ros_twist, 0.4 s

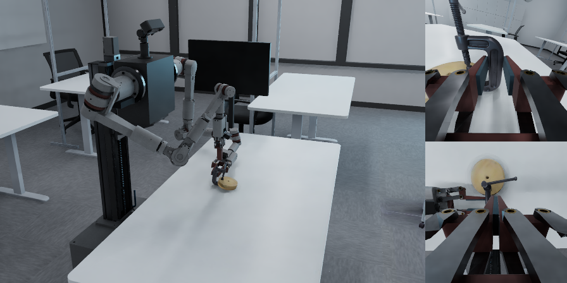R 381 -34 158, 1 0 -100, 1 -100 0, 0. L 352 -6 61, -2 -99 -13, -98 0 19, 22. Camera 954 -1671 865, -33 88 -34, 94 35 0

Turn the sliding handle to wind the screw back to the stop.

right_twist: {linear: {x: 0.000, y: 0.000, z: 0.000}, angular: {x: 0.00, y: 0.00, z: 0.00}}
right_gripper: {position: 0.000}
left_twist: {linear: {x: 0.000, y: -0.001, z: -0.002}, angular: {x: -0.01, y: 0.01, z: 0.00}}
left_gripper: {position: 0.034}
